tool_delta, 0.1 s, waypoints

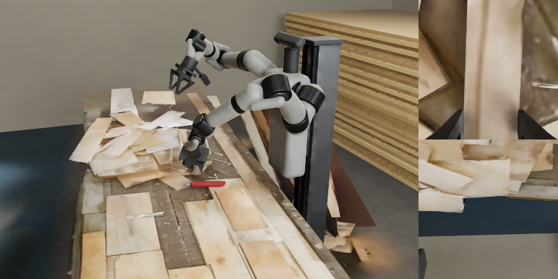R -133 471 1861, -51 84 -21, 34 -3 -94, 89. L -44 742 1703, 11 90 43, 96 0 -27, 35. Camera 781, 0 34 94, 100 0 0

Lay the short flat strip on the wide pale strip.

L487505482499501499491
